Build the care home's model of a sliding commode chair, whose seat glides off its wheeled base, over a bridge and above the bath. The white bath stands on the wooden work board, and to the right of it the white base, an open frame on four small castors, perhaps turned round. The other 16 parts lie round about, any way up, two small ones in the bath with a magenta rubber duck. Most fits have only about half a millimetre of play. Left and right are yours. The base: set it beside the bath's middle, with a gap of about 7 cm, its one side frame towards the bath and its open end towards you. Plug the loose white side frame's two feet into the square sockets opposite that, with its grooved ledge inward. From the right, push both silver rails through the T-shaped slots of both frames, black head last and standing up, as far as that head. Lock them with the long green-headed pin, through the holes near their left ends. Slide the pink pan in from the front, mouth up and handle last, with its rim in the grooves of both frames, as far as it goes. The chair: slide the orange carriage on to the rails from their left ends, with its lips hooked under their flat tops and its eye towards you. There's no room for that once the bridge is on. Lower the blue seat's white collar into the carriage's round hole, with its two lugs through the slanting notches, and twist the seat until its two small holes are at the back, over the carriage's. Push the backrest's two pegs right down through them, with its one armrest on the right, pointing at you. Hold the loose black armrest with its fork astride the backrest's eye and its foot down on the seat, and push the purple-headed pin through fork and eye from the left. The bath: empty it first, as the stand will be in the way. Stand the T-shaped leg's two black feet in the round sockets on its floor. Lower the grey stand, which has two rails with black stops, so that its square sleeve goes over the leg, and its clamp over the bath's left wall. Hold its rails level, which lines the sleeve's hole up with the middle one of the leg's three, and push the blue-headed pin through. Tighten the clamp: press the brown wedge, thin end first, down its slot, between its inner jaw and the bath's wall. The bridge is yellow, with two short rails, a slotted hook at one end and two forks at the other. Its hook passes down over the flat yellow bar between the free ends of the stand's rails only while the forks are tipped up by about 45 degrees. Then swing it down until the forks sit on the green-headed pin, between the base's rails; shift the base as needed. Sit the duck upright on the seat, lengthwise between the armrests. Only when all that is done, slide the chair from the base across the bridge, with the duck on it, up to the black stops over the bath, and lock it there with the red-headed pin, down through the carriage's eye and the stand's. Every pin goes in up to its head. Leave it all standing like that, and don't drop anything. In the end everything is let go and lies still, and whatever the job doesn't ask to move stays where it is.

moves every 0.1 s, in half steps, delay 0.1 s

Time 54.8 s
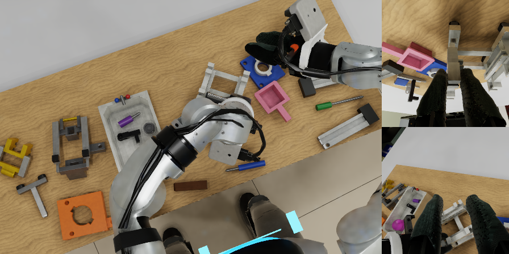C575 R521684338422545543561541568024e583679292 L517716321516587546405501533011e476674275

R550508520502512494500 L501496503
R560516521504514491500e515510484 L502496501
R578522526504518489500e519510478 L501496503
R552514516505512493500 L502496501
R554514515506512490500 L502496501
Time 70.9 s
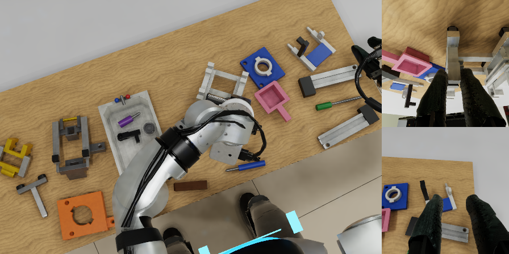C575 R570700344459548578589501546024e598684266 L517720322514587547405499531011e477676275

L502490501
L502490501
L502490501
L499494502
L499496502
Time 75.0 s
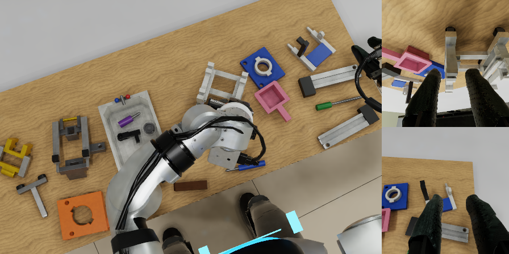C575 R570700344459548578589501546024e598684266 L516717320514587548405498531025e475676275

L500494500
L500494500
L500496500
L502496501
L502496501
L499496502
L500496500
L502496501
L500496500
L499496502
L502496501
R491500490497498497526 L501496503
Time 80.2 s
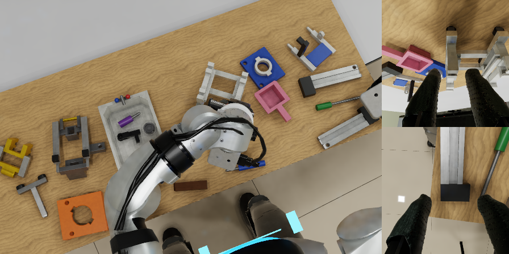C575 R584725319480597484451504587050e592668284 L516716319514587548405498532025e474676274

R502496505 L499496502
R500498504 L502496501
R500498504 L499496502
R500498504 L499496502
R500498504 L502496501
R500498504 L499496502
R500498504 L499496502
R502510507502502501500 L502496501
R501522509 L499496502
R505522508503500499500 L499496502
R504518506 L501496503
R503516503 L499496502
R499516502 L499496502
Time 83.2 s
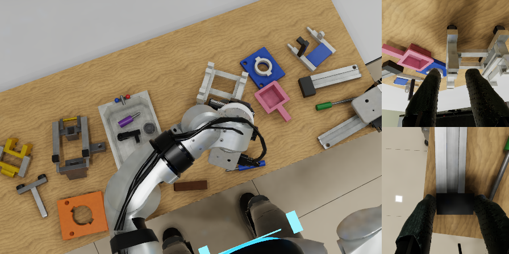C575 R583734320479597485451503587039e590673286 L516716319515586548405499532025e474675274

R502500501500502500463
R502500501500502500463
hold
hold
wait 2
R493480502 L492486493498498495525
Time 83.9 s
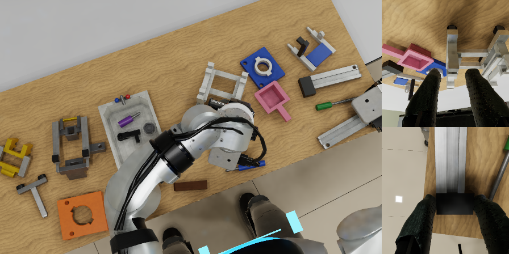C575 R583734320479597485451503587039e590672285 L516716319515586548405499532025e474675274

R486462503 L484474485495494492525
R458450507500500504490 L485472483489488483514
R438446510501500509490 L491480484486482475500
R447462509503500510490 L498488489488486480500
R448474518505502521490 L496492488487484478500
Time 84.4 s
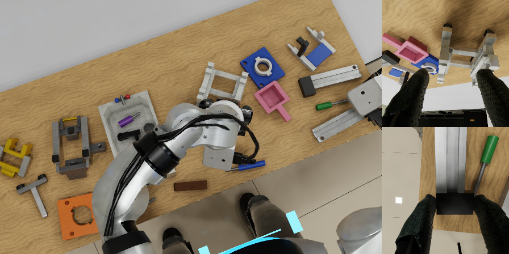C575 R578726321478597486453502588039e591668285 L512711318518587545403509522050e469674273

R442482529508506535490 L491490484484482475500
R431478540510508545490 L485488483482476469500
R431476540512508546490 L486486482481476467500
R423472539512506547490 L484484481481476467500
R419466537512506547490 L484484481483478467500e464498477
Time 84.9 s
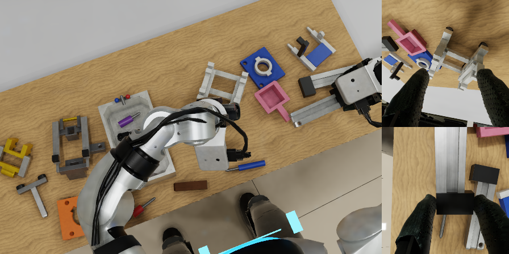C575 R565723326454588491459487590039e590671287 L507708316528588539405530502050e463676270

R439474525508504533490 L492488486487486478500e476492484
R440472522508504529490 L492494486488486480500
R429468522509504531490 L493494484486486480500
R427468521507502533490 L491492486486486480500
R423464517507502531490 L490490487488488480500
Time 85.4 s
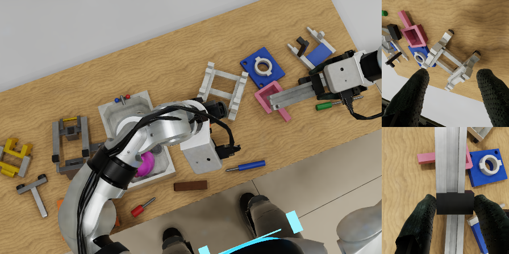C575 R552720331435576497467475591039e587675288 L503706313538586535412545484050e457676266

R418462517508502529490e489498511 L490490487489488479500
R411458515508502529490 L486490486487486478500
R437470508505500521490 L495494490491490484500
R437472501504498519490 L494494489491490484500e484494485
R425466501506498517490 L490492487489488483500e481492482
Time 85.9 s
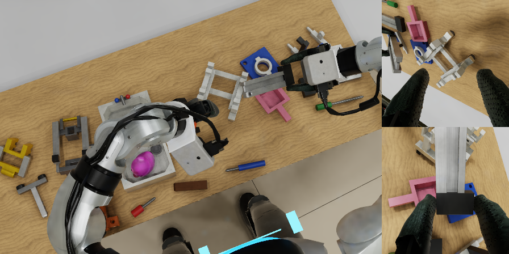C575 R538715334423564501475467591039e585675290 L500703312545583534421555471050e453677263

R410458499507498520490 L486494486486486480500
R434468498505498515490 L498496489491492486500
R434468494505496510490 L494494487491492484500
R426464491506494507490 L490490487490488481500
R411458487506494507490 L485490488489486479500
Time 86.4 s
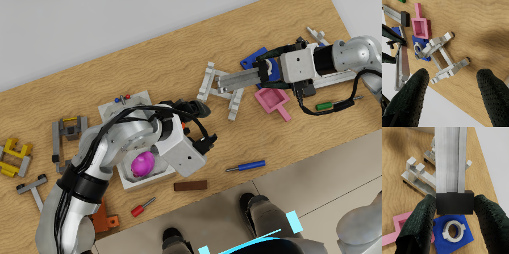C575 R524710334418557503478463590039e583675292 L496702310551580533431560460050e450676259

R438470489505496504490 L495492490491492484500
R440472483504494500490 L493492491491490484500
R433466480507492494490 L489492489490488481500
R418458474508492490490 L484490487489484479500
R442470479505494493490 L493492491491492484500
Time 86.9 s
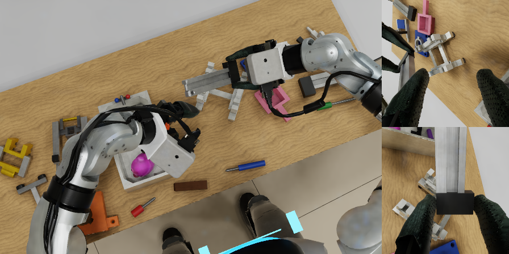C575 R510705331419559502474462589039e579673296 L493700308557575533444565448050e447677255

R446474473503494486490 L493490491492490482500
R440470468506492479490 L487490489489486479500
R437468463507490477490 L483490489487484478500
R452476462505490470490 L484488487486484475500
R462480459506490464490 L480486486486480471500
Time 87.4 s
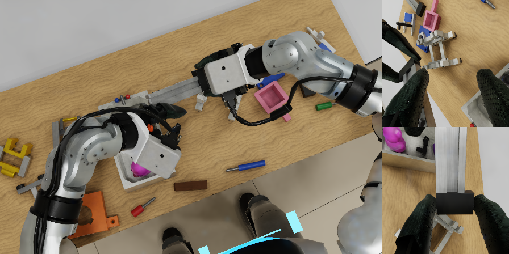C575 R498700325429570499465465587039e570668300 L489698306563570534460567438050e444678250

R470480456508490458490 L474486484483474467500
R482484459509490456490 L478482485483476467500
R489488463508492462490 L477482487481476467500
R487490472508494469490 L477484487481476465500
R491492486507496483490 L477486487481474465500
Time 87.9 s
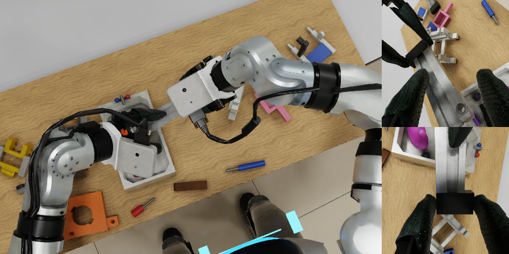C575 R493697316453588497449475582039e557659303 L482695303570560539488563424050e442678243

R493490495505498493490 L479484488483474466500
R495488502 L481484488483474467500
R491486501506498502490 L483486489483476467500
R489484500505496504490 L484488492483476467500
R489484500505496504490 L486488492484478468500
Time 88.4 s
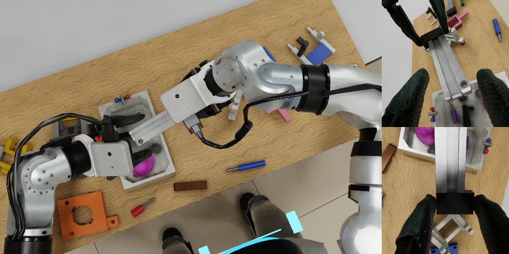C575 R493698315460591497447479582039e554657303 L476693301574549547519552416050e440678235

R487484499505496504490 L491492495488484476500
R489484500507496505490 L493492495488482476500
R489484500507496505490 L491492496487478473500
R488484498507496505490 L493496495488484480500
R487484499505496504490 L494496498489484479500
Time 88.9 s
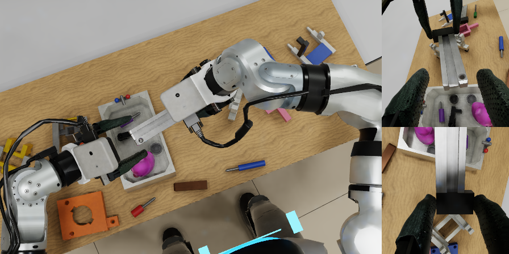C575 R494698315459591497448479583039e554657303 L473691300574540554541537417050e440677230

R487484499505496504490 L492496499488482476500
R488484498505496504490 L493498497490486481500
R488484498507496505490 L499496497495494492500
R488484498507496505490
R488484498507496505490
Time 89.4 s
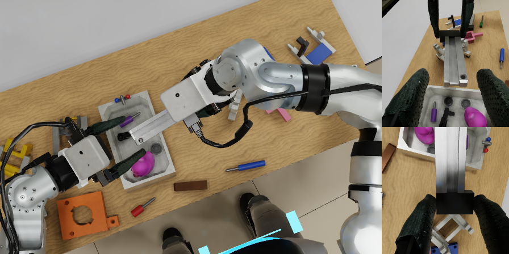C575 R494698315460591498448479583039e554657303 L472690300573535558552527419050e440676227

R488484498505494504490
R488484498505496504490
R488484498505494504490
R490484498505496504490
R488484498505496504490
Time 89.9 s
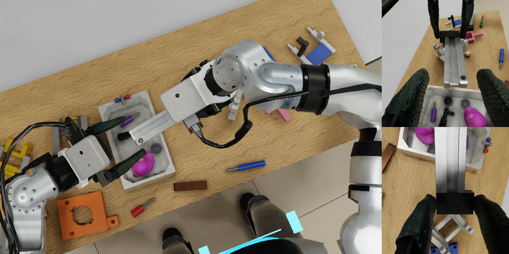C575 R493698315460591497448479583039e554657303 L472690300573535558552527419050e440676227

R487484499505496504490
R489484500507496505490
R487484499507496505490
R488484498507494505490
R482476497509494505490
R475468497512492509490
R477470498510492508490
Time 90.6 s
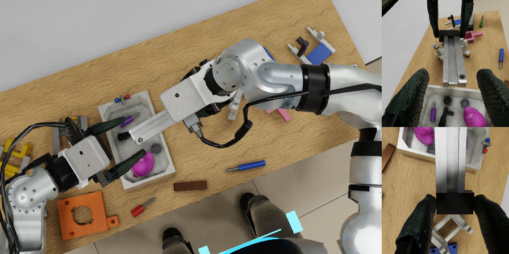C575 R493697315459591498447478582039e554657303 L472690300573535558552527419050e440676227

R482478497508494507490
R484480496506494507490
R486480497506494507490
R486482497507494505490
R486482497507494505490
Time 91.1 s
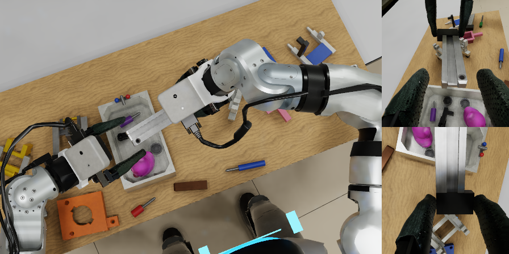C575 R492696315458591499447477581039e553656303 L472690300573535558552527419050e440676227

R488482498507496505490
R488482498507496505490
R486482497507496505490
R486482499507496505490
R486482499507496505490
R486482497507494505490
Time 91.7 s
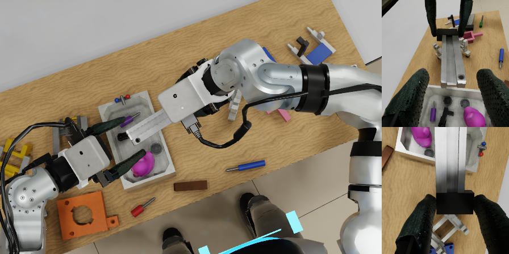C575 R492696315458591499447476581039e553656303 L472690300573535558552527419050e440676227

R488482498507494505490
R488482498507494505490
R488482498505494504490
R488482498505496504490 L509506505
R488484498505496504490 L515510510501500498500
R488484498507496505490 L520516514
R488484498507496505490 L523522513498498499500
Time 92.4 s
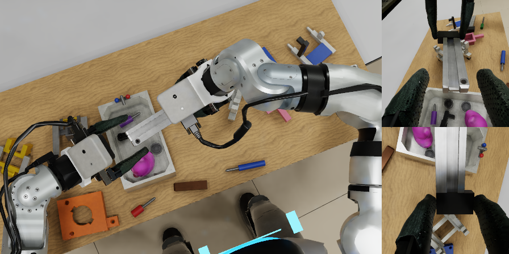C575 R492696315458591499446477581039e553656303 L473690301573534559552527419050e440676228

R488484498507496505490 L521520512
R487484499505496504490 L519516512
R488484498505496504490 L517514511
R488484498505496504490 L515510510
R488484498505496504490 L512508509
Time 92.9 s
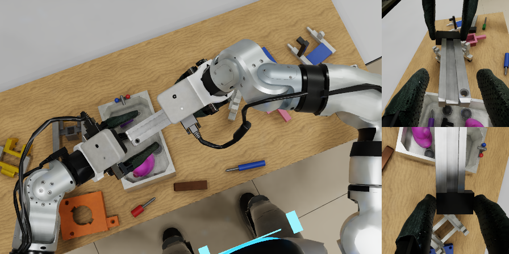C575 R492696315458591499446476581039e553656303 L477693304573534560554526420050e440678230

R488484498505496504490 L510506508
R488484498507496505490 L510506508
R488484498507496505490 L510506508
R488484498505496504490 L512508509
R488482498505496504490 L509506505
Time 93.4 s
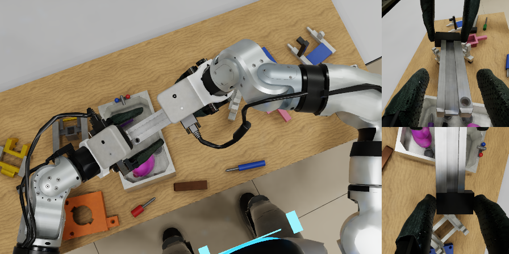C575 R492696315458591499447476581039e553656303 L479694305573534560554526420050e440679232

R488482498505494504490 L506504502
R489484496505494504490 L504502500
R488484498507496505490 L504502500
R488484498507496505490
R488484498507496505490
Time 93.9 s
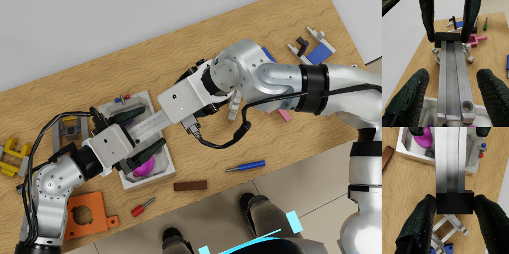C575 R492696315458591499447476581039e553656303 L480694306573534560554526420050e440680232

R488484498505496504490
R488484498504496506490
R488484498504496506490
R488484498505494504490
R488484498505496504490
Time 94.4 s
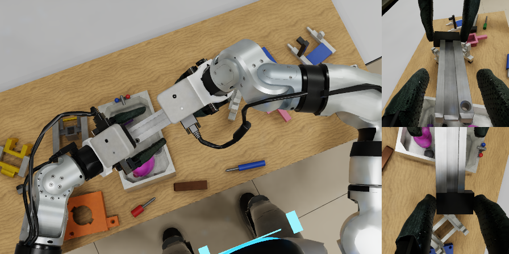C575 R492696315458591499447476581039e553656303 L480695306573534559553526420050e440680232

R490484498505496504490
R490484498505496504490
R488484498505496504490
R490484498505496504490 L500500500500500500460
R490484498505496504490 L500500500500500500460
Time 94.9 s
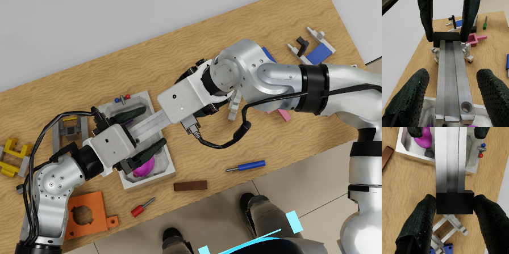C575 R492696315458591499446476581039e553656303 L480695306573534559553526419043e440680232

R488484498505496504490 L500500500500500500463
R487484499507496505490 L500500500500502500472
R488484498507496505490 L500500500500502500472
R488484498507496505490 L500500500500500500472
R488484498507496505490
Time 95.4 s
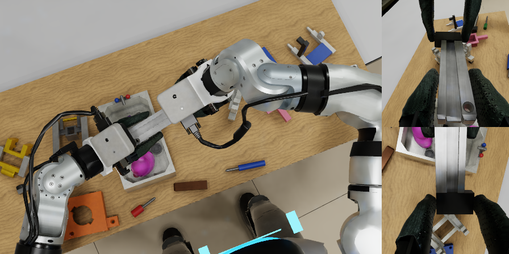C575 R492696315458591499446476581039e553656303 L480695306573534560553527420029e440680233

R489484500507496505490
R489484500506496507490
R487484499506496507490
R487484499505496504490
R487484499505496504490
R488484498505496504490
R488484498505496504490
R488484498505496504490
R488484498505496504490
R488484498507496505490
R488484498505496504490
R488486498505496504490
R489486500505496504490
R490486498505496504490
R490486498505496504490
R490486498505496504490
R490486498505496504490
R488486498505496504490
R490486498505496504490
R490486498505496504490
R488486498504496506515
R488486498505496504515
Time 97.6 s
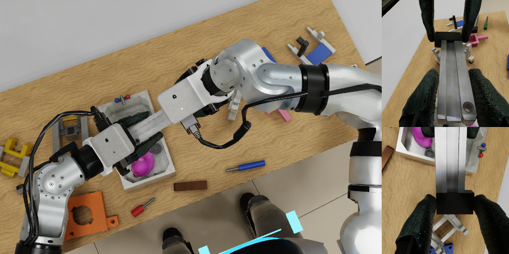C575 R492696315458591499446476581039e553656303 L480694306573534560553527420029e440680232

R490486498505496504513
R492490499505496504500
R494492500
R494492500
R494492500
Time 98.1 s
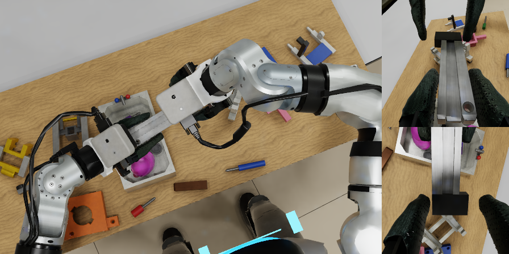C575 R491695314457590499446475580053e553656303 L480695306573535559553526419029e440680232

R494492500
R494492500
R501478498
R509464499
R512454496
R514452492
R517458489497496507500 L497498501512506507490
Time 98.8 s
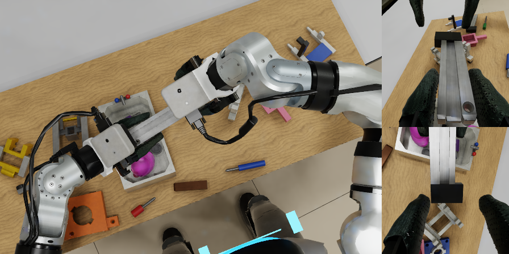C575 R494690316457590501447474580053e556654302 L480695306573534559553526419029e440680232

R520464486492496514500 L497496501524512516490
R522478483484496524500 L497496501533518519490
R521488478479494531500 L497494501537518521490
R524494477477494536500 L499494497537518521490
R525494475477492538500 L500492496537518521490
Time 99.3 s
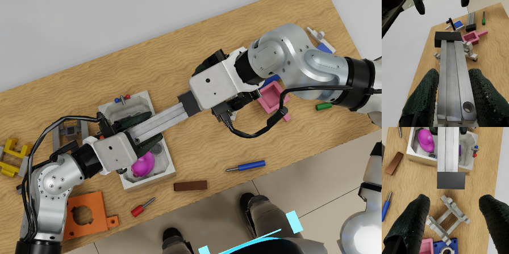C575 R501687314445583492452476584053e566656300 L480694306575531558541547421029e440682233

R526498472477492538500 L503492493538518519490
R526500472478494539500 L505492491540516518490
R526498472480494541500 L508492490540516518490
R525498473480494541500 L512490492540516518490
R521496474480494541500 L514490491540514518490
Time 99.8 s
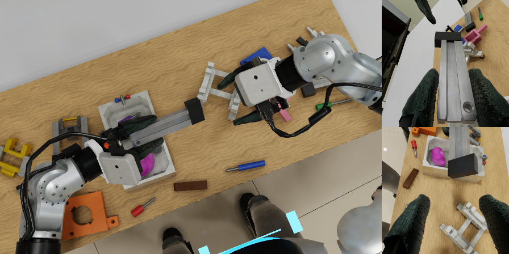C575 R510691311427564478458483589053e581664294 L482693304579526555522572434029e441684234

R522496476480496541500 L513494488540512518490
R519496479480498541500 L516494487540510518490
R515494484481498542500 L520492486540512520490
R506492485483498538500 L524494488539510522490
R499494485484498537500 L527496487541510522490
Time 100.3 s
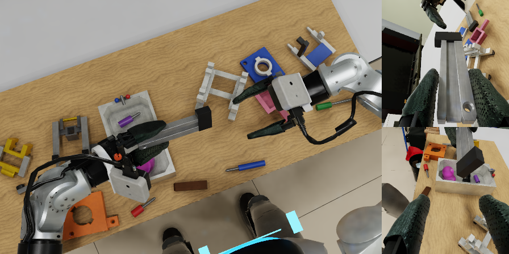C575 R515694306413537468462489592053e588670288 L485692302580521556505590457029e441686233

R496492488491498524500 L525498486538508523490
R496490494497498514500 L523498485536506523490
R497490497 L517498489524504516490
R499492497 L512500492521502517490
R499492497 L511500494522500519490
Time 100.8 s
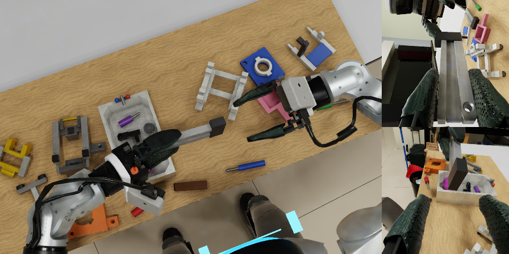C575 R515694305409525467464490593053e589674287 L490692299580520556489598481029e441687232

R497492497 L511502494521500519490
R497492497 L511504494523500524490
R498492495 L509504493525500529490
R498492495 L504506495517500522490
R498492495 L501502498507500509490e503508499
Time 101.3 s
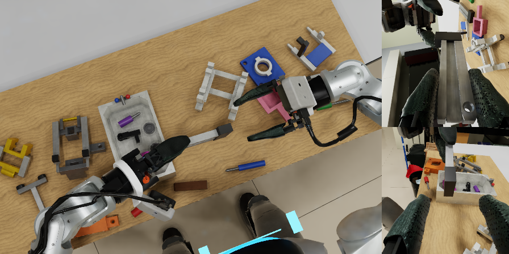C575 R515694305409525467464490593053e589674287 L493692298577524559471596499029e441688230

R498492495 Le502510501
R498492495
R498494495
R499496497
hold
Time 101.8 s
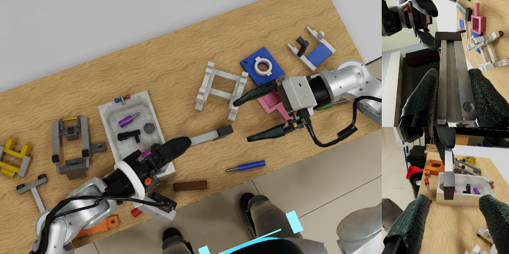C575 R515693305409524467463490593053e589674287 L493692298576525559469595501029e442688230

hold
hold
R491502495500500500483
R483504489500500500483
R477506487500500500491
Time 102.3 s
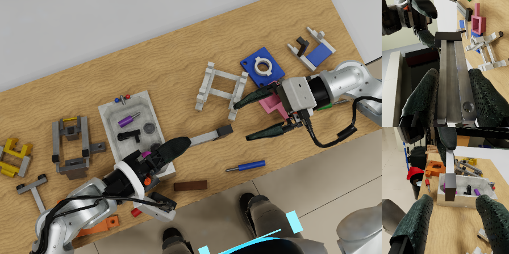C575 R514693304409523466463490592042e589674287 L493692298577525559469595500029e442688230

R475508486
R478508489
R480508492
R481508495
R483508493
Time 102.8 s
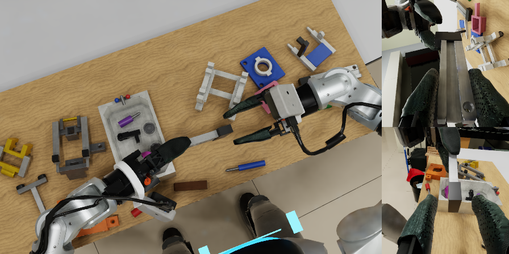C575 R509694302409522466463490592037e588675288 L493692298576525560469595500029e442688230

R487508495
R489506496
R489506496
R489506496
R489506496
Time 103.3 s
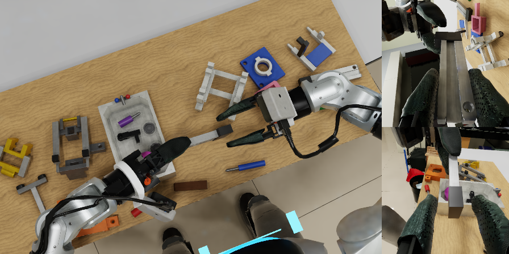C575 R507695301409523466463490592037e587676289 L493692298576525560469595500029e442688230

R493504497
R494504498
R496502499
hold
hold
